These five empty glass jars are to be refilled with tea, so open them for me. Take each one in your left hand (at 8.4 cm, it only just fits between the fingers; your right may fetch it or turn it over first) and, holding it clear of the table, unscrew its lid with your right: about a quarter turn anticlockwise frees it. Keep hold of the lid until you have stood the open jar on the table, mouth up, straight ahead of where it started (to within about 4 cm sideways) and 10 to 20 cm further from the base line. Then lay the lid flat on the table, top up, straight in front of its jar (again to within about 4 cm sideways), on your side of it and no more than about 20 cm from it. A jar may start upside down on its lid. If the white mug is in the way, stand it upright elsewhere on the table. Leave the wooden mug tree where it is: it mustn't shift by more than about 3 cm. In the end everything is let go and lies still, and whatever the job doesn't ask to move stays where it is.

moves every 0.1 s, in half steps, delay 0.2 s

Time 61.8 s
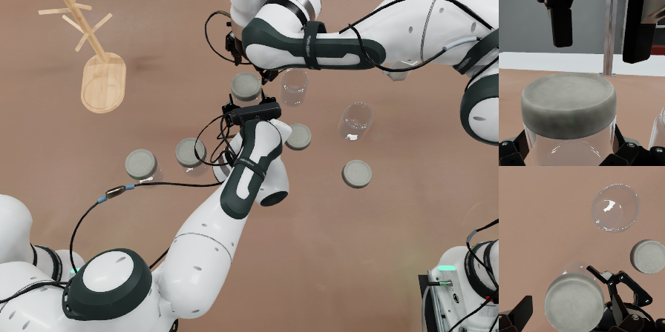C569 R498716394500600500575500434088e597627326 L494735395482524595598501519084e449658249

R504550506
R504552498
R502550492
R502534492
R498520488
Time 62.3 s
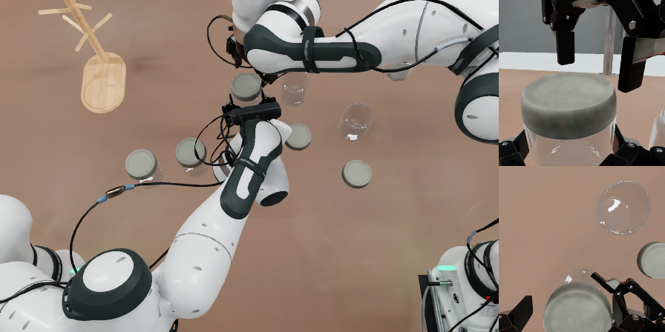C569 R498722396499600500575501434088e596629327 L494735395482524595598501519084e449658249

R496510484
R498504486
R496502484
R498502484
R498502484
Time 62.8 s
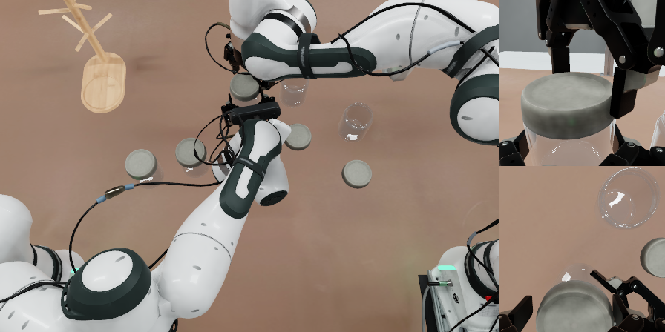C569 R496725394498600500576501435088e595630328 L493735395481524595598501519084e449658249

R498500484504502498500
R496500482504504498500
R496500482504504498500 L504500502
R498498484504504498500 L504500504
R498498484504504498500 L506500504
